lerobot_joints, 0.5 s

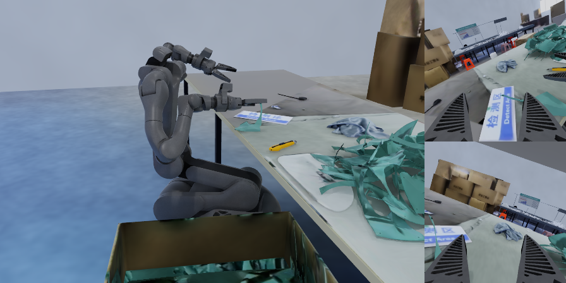R joints -71 -38 -40 -167 42 -64 -43, 194 71 159, 85 52 -9, 51 -78 35, 119. L joints 134 22 -145 -167 -127 71 -9, 14 330 245, 94 -1 -34, -11 -95 -29, 119. Base. Camera 338 -1766 619, -19 92 -34, 98 20 0
{"right_j1.pos": -71.1, "right_j2.pos": -37.8, "right_j3.pos": -39.9, "right_j4.pos": -166.6, "right_j5.pos": 41.8, "right_j6.pos": -63.5, "right_j7.pos": -43.1, "right_grip.pos": 99, "left_j1.pos": 134.1, "left_j2.pos": 21.9, "left_j3.pos": -144.8, "left_j4.pos": -167.1, "left_j5.pos": -127.4, "left_j6.pos": 71.1, "left_j7.pos": -9.0, "left_grip.pos": 99, "forward.pos": 0.0, "left.pos": 0.0, "turn_left.pos": 0.0}

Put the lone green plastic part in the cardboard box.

{"right_j1.pos": -71.1, "right_j2.pos": -37.8, "right_j3.pos": -39.9, "right_j4.pos": -166.6, "right_j5.pos": 41.8, "right_j6.pos": -63.5, "right_j7.pos": -43.1, "right_grip.pos": 99, "left_j1.pos": 134.1, "left_j2.pos": 21.9, "left_j3.pos": -144.8, "left_j4.pos": -167.1, "left_j5.pos": -127.4, "left_j6.pos": 71.1, "left_j7.pos": -9.0, "left_grip.pos": 99, "forward.pos": 23.3, "left.pos": 0.0, "turn_left.pos": -0.1}
